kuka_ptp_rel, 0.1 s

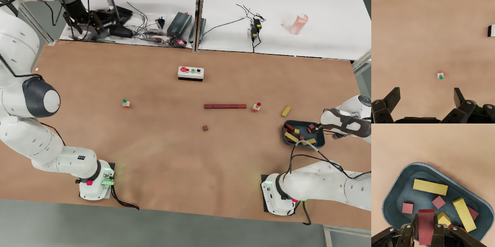R joints 24 -17 -62 -156 -27 144 135, 327 -737 116, -2 1 -100, -52 85 2, 27. L joints -1 6 -1 -80 -3 86 1, 584 515 483, 0 -8 -100, -3 -100 8, 88. Camera -141 14 1178, 39 1 -92, 8 -100 2

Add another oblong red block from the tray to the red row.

R: PTP_REL {A1 1.63, A2 0.16, A3 2.52, A4 -0.99, A5 0.82, A6 0.48, A7 1.48}
R: GRIP(0.0)
